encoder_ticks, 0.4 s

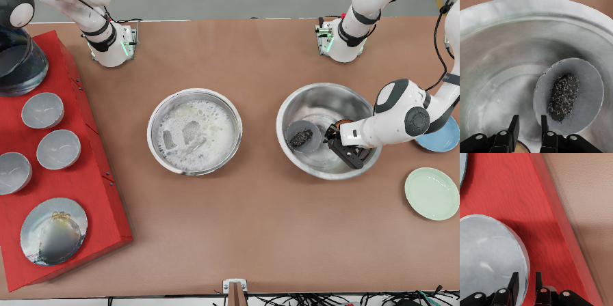R joints -3 37 -38 -81 40 95 -48, 606 -777 211, 0 38 -93, 2 -93 -38, 23. L joints -128 -35 112 -122 20 126 13, 502 360 125, -21 -25 -94, -60 -73 33, 28. Camera 850 1 1046, -33 0 -95, 2 100 -1
2016,2473,1619,1122,2500,3125,1507,23,592,1646,3326,664,2271,3477,2192,28

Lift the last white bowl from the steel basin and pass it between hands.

1996,2469,1606,1216,2482,3039,1546,22,569,1636,3346,652,2288,3507,2175,28
